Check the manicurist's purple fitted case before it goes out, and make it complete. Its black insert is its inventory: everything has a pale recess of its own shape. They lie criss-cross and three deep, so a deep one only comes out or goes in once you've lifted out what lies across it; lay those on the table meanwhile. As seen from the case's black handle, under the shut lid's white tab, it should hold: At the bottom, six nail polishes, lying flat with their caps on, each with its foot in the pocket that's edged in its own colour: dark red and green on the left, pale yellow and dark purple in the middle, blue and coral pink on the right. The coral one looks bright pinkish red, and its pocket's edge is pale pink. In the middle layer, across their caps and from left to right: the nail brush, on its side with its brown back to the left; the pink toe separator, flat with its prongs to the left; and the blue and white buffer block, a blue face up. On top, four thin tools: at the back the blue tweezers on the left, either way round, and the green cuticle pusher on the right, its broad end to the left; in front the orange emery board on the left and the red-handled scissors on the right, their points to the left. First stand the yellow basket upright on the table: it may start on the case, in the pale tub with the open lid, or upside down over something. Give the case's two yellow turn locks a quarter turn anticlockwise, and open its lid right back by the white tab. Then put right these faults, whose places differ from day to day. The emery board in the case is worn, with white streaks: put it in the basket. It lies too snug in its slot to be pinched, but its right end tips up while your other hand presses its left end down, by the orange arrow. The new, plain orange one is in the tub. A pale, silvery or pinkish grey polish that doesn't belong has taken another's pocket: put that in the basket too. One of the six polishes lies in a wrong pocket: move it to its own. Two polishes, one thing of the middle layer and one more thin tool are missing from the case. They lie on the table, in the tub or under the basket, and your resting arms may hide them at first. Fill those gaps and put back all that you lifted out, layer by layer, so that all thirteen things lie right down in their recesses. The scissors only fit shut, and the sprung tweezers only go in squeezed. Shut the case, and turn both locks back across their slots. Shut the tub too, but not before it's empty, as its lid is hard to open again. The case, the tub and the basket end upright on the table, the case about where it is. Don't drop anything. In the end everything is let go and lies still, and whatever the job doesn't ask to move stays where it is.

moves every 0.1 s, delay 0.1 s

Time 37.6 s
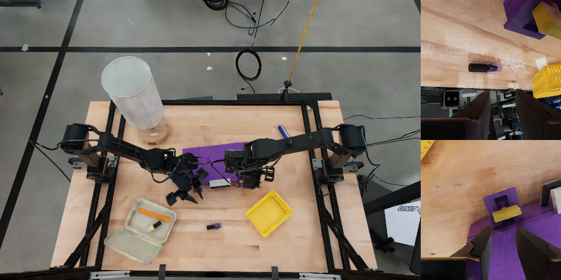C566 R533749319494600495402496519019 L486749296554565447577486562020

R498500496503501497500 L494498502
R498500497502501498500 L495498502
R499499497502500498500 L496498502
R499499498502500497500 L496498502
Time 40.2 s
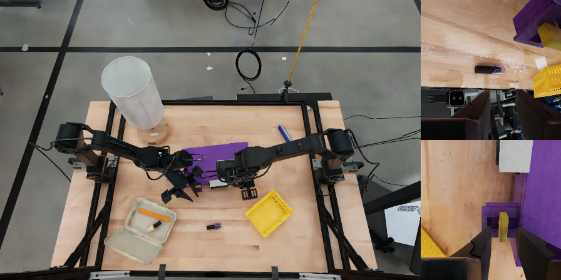C566 R531751317500600501485499599019 L483748298555564447577486562020

R500506500
R500505500
R500503500500500500494
R500502500500500500494
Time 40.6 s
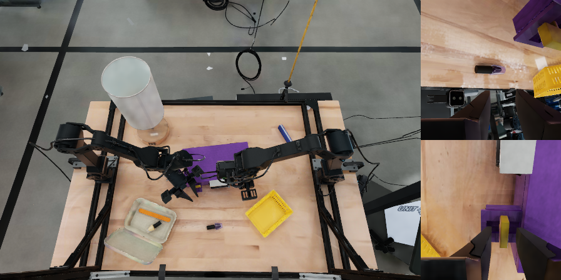C566 R530753317500600501485499599017 L483748298555564447577486562020

R500501500500500500491
R501500500500500500492
R501500500500500500494
R501501500500500500495
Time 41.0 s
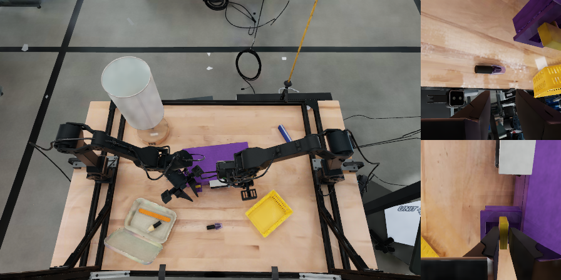C566 R530753317500600501485499599007 L483748298555564447577486562020

R500501500500500500495
R501500500500500500495
R501500500501478500504
R501501500501455500500
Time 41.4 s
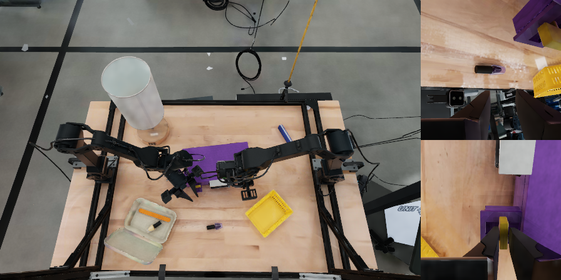C566 R530753317499600501478499598007 L483748298555564447577486562020

R501501500502443500500
R501500501502444500500
R500500501502445500500
R500500500501445500500
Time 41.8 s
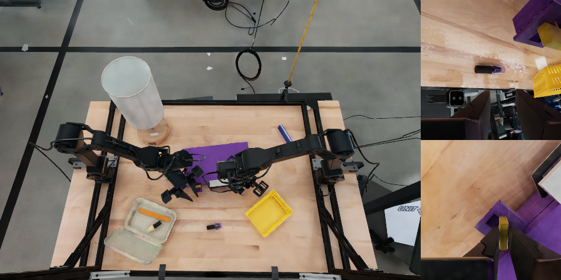C566 R531753317499600500414499552007 L483748298555564447577486562020

R500500500501444500500
R500500500502444500500
R500500500501467500500
R500500500500489500500
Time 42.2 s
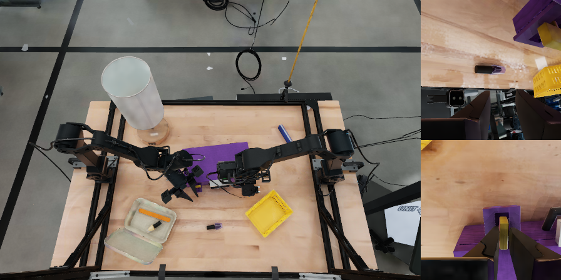C566 R531753317500600500401500484007 L483748298555564447577486562020

hold
hold
hold
R500500500500500500515
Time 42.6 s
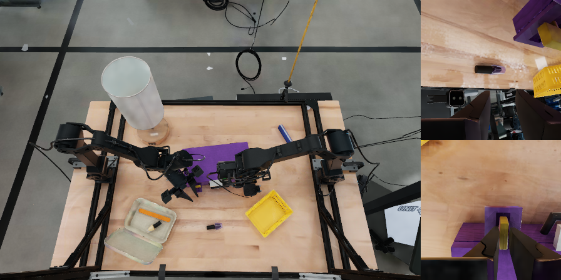C566 R531753317500600500401500486007 L483748298555564447577486562020

R500500500500500500515
R500500500500500500511
hold
hold
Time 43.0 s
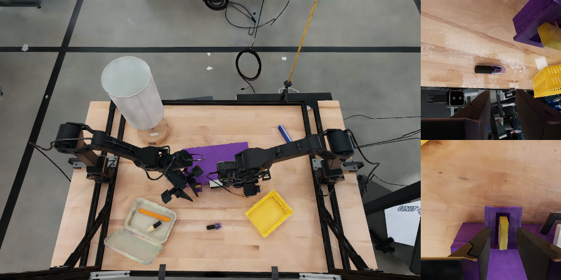C566 R531753317500600500401500486021 L483748298555564447577486562020

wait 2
R500494500 L500501504506500506500
R500488500 L500502508511500511500
R498488500504500507513 L500502510513500514500
R496490499508500513513 L499503510512499514500
R495491499510500517508 L500501509512499513500
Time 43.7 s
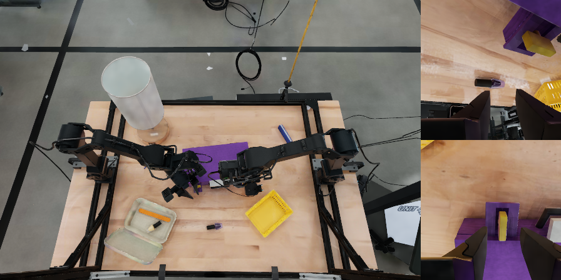C566 R531749317491600505401492485033 L483748301543580458580489560020

R495491500510501517500 L499503510512500513500
R496492500509501516500 L499502510512500513500
R496491499509501516500 L499502510512500513500
R495491499509500516500 L499503510513500514500
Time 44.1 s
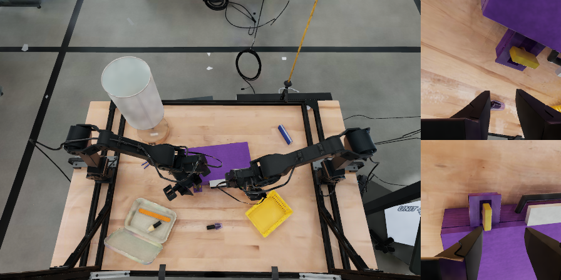C566 R529746316470594518405472483033 L483749305527592473581493558020

R495491499510500516500 L499503510513500514500
R496491500510501516500 L500502510513499513500
R496490500510501517500 L500501510512499513500
R495491500509501517500 L499502511512500513500
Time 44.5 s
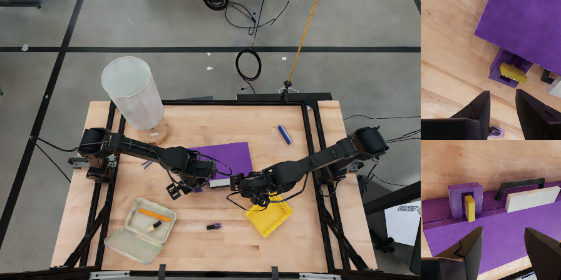C566 R527742316447579532415452477033 L483749309507599492583498556020

R495491499509500516500 L498502510512500514500
R496491499509500515500 L499501506508518508500
R497492499508500512500 L499500502504533503500
R498494500506500510500 L500501500501537500500
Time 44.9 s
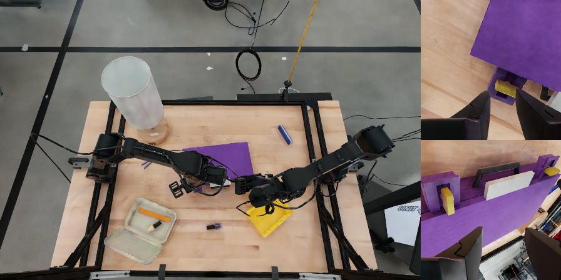C566 R525739315434564539425441471033 L482749312498600501593502536020

R499496501503501506500 L500501500501521500500
R499496500503500506500 L499501500500519500500
R498495499504500507500 L500500500500525500500
R498496499505500508500 L499500501501530501500
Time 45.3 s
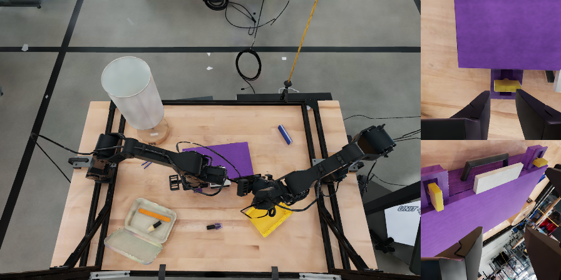C566 R524737316428555542431435468033 L482749312498600501600502503020

R498495500505500508500 L500500500501528500500
R499498501485512514500 L500501500501539501500
R500500500465523521500 L499501500501552501500
R501501500454529526500 L499500501501559500500
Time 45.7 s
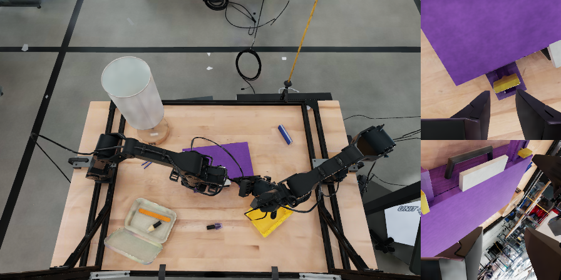C566 R523736315425549545442419491033 L483749313498600501587503450020

R500500500455528526500 L499501500502559500500
R500500500455527525500 L500500500502558500500
R500500500455528525500 L500500500502558501500
R500500500473517515500 L500500500501535501500
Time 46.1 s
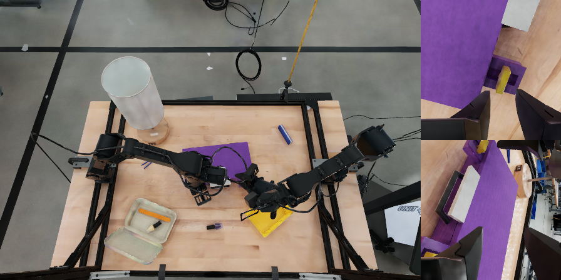C566 R523736315425548545489423563033 L484749313498600501516501401020

R500500500491506505500 L500501500500511500500
hold
hold
hold
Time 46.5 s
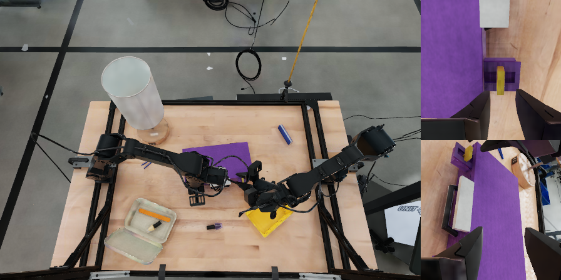C566 R523736315425548545491425566033 L484750313498600501513501401020

hold
L499504501
L500507501
L501507501
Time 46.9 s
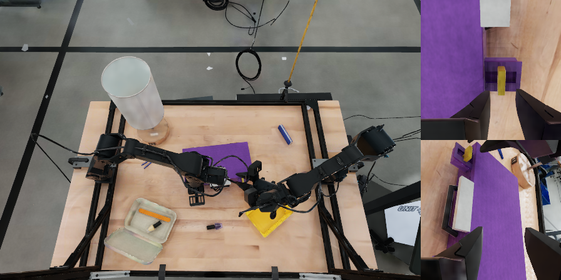C566 R523736315425548546491425566033 L484751313499600501513501401020

L501506500
L501505500
L500506500
L501505500
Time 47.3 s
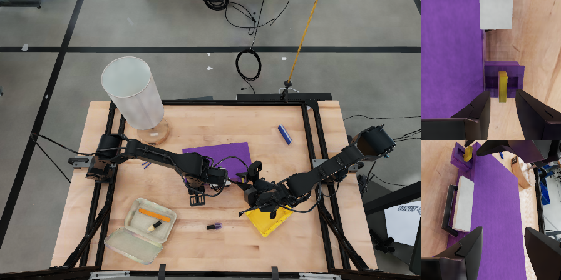C566 R523736315425548546491425566033 L484753313499600501513501401020

L500505500
L500503500499500501494
L500501500499500501494
L500500500500500500490
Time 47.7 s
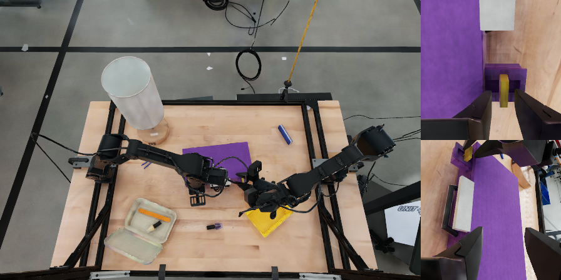C566 R523736315425548546491425566033 L485754314498600500513500401014

L500500500500500500492
L499501500500500500494
L500500500500500500495
L499500500500500500495
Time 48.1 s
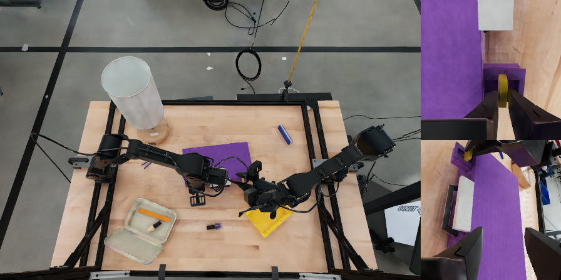C566 R523736315425548546491425566033 L484754313498600500513500401007

L500500500500500500495
L500500500500477500504
L500500500499454500500
L500500500498442500500
L500500500498443500500
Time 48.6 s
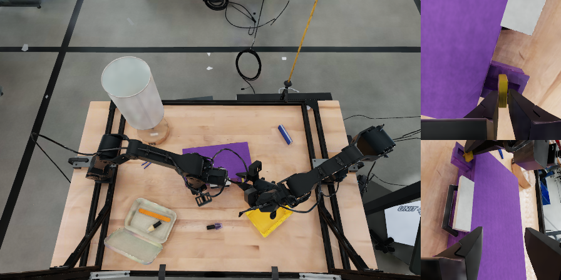C566 R523736315425548546491425566033 L484754313498600500559501419007

L500500501499444501500
L499500502499443501500
L500499502499443500500
L499500501499443500500
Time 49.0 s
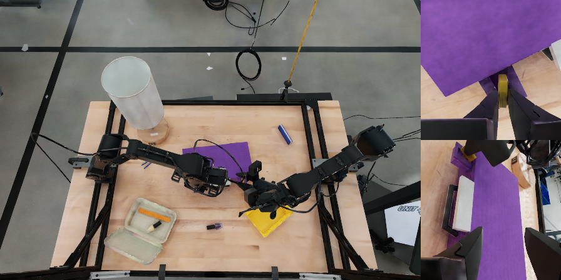C566 R523736315425548546491425566033 L484754312499600499599501485007

L499500501499466500500
L500500501500489500500
hold
hold
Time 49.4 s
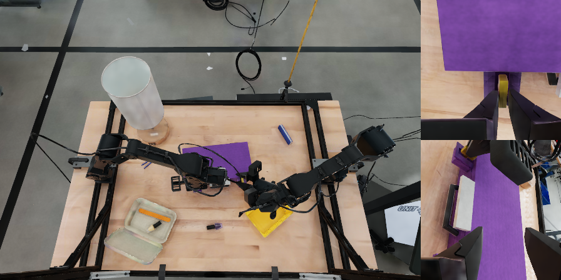C566 R523736315425548546491425566033 L484754312499600500599501514007

hold
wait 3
L499500501500500500516
L499500501500500500516
L500500500500500500511
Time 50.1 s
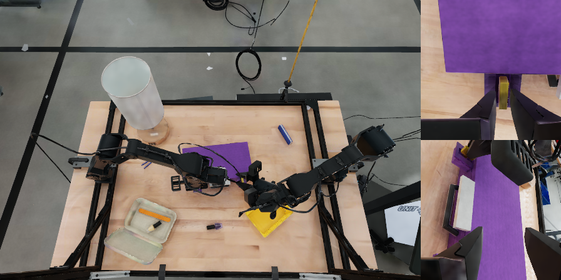C566 R523736315425548546491425566033 L483754313498600501599502515021

hold
L501500498
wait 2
L500494498
L500488498
L488489498501500493479
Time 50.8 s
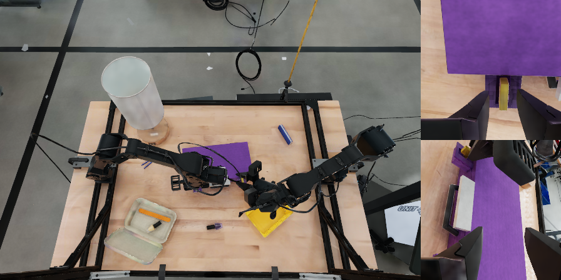C566 R523736315425548546491425566033 L482751313500600501599500515016

L476494498502500486479
R485499499 L473498498502500484490
R470498497 L475497498501500486500
R471497497 L481498499501500489500
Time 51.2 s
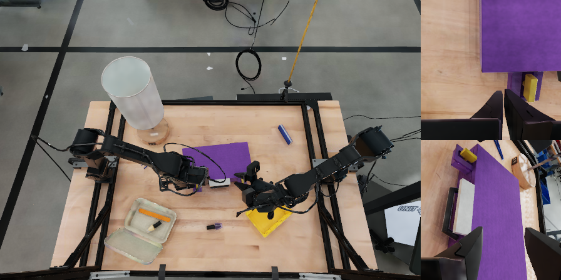C566 R517735315426548546492425566033 L473750312517599503597483515000

R480511497 L481498499501500489500
R486523498500499501500 L480497498501500488500
R489525498 L481498498501500489500
R492521499 L485498499501500491500
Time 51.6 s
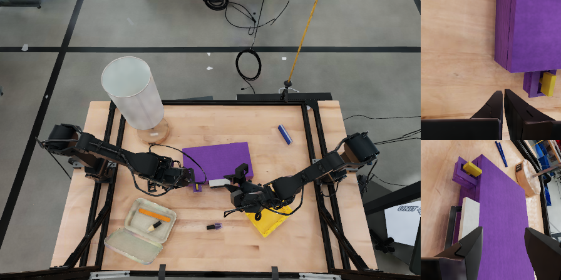C566 R510743314425548545492425565033 L465749312533594505593466514000

R495517499 L488498499501500493500
R496514500 L490499499501501495500
R497511500 L493499499500501496500
R498509500 L494499499500501497500
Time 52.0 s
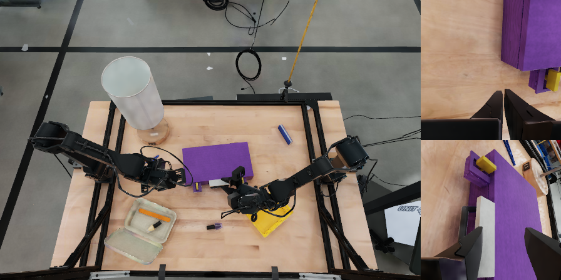C566 R509748314425548545492425566033 L461749312539592506591460514000

R498507500 L496499499500500497500
R498506499 L496499499
R498506499 L496500499500500498500
R498504499 L497499499
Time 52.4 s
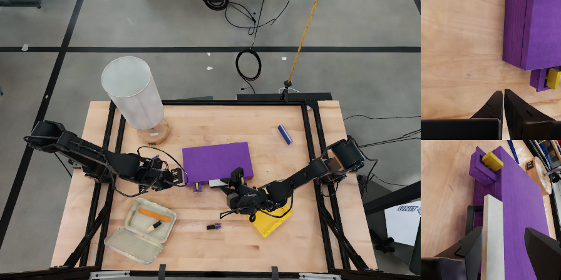C566 R509751314425548545492425566033 L460749312542590506589457514000

R499504500 L497499499500500498500
R498504500 L497499499500500497500
R499503500 L498500499511521500500
L500500499522541502500
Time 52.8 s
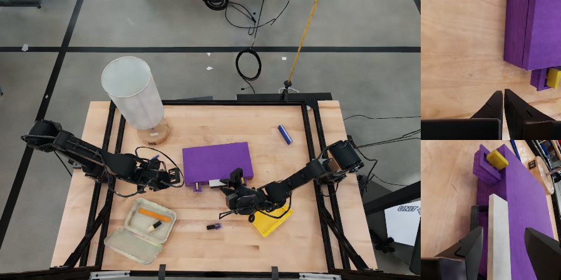C566 R508752314425548545492425566033 L459749312545589506589455507000

L500500499528551503500
L500500499528550503500
L500500499527549504500
L500500499527550504500
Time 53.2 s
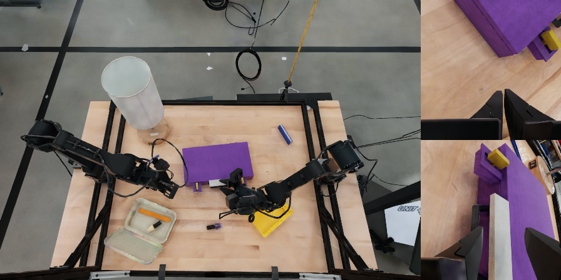C566 R508752314425548545492425566033 L459748313545589507567471432000

L500500499528550503500
L500501499528550503500
L500500499516530502500
L500500500505510501500
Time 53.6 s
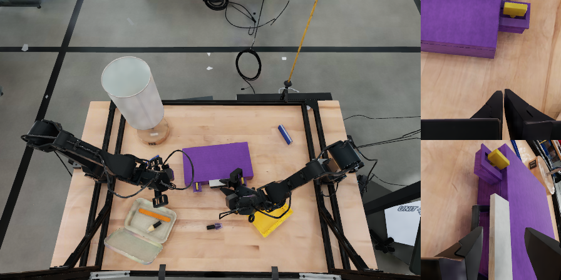C566 R508752314425548545492425566033 L460748313545589507511502401000

hold
hold
hold
R489506507
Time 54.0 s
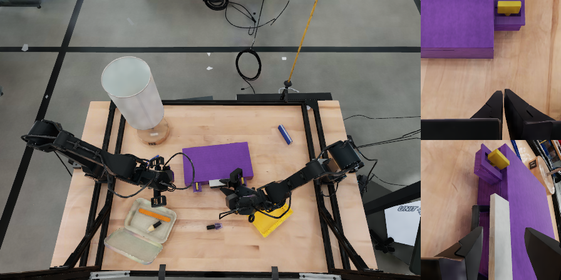C566 R508752314425548545492425566033 L460748313545589506514500401000

R478512514499501501500
R484496513497501501500
R496478507496500500500
R499461508493500499493
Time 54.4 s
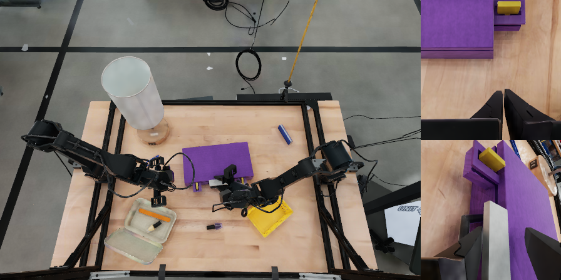C566 R503751317425549544492427568034 L460748313545589506513500401000

R499454513492500499493
R499452521490500499491
R499454526490500499494
R498459531488500499493
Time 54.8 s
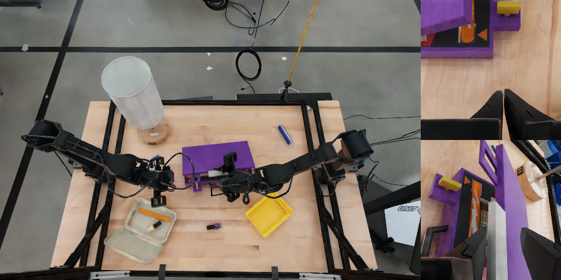C566 R502733324425556536490437577024 L460748313545589506513500401000

R497462534487500499495
R496468539486500498495
R495472542486500498500
R496479540487500499500
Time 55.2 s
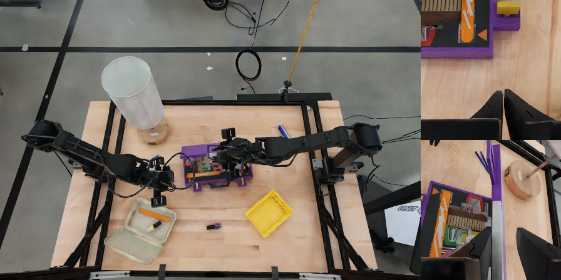C566 R500720340427564525490454588018 L460748313545589506513500401000

R496485536489500499500
R496490531490500499500
R496494532490499498500
R496497534489499498500
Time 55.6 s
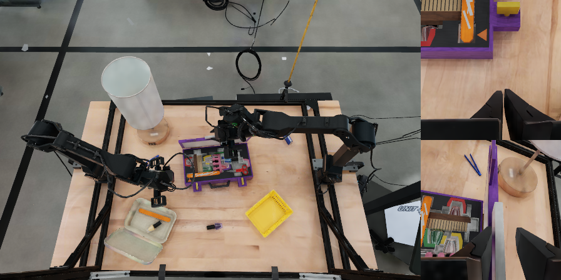C566 R499715353428568515490469594018 L460748313545589506513500401000

R496498533490500499500
R496501532490500499506
R496504535489500498506
R496506532489500498505
